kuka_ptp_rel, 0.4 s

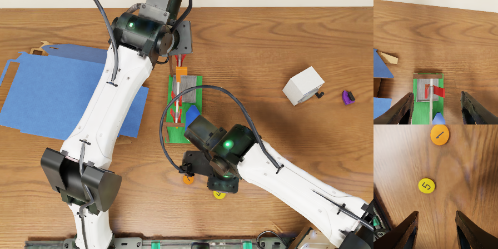R joints 48 91 69 -69 -3 -34, 179 -48 110, -6 1 -100, 99 -15 -6, 39. L joints -23 116 124 -62 -1 -23, 475 60 252, 53 -19 -83, -3 -98 21, 50. Camera 53 36 883, 32 0 -95, 0 -100 0

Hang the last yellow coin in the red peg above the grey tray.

R: PTP_REL {A1 6.07, A2 6.87, A3 -0.90, A4 -1.13, A5 3.48, A6 7.45}
R: GRIP(38.5)
L: PTP_REL {A1 0.01, A2 -0.22, A3 0.00, A4 -0.01, A5 -0.24, A6 0.02}
L: GRIP(50.3)
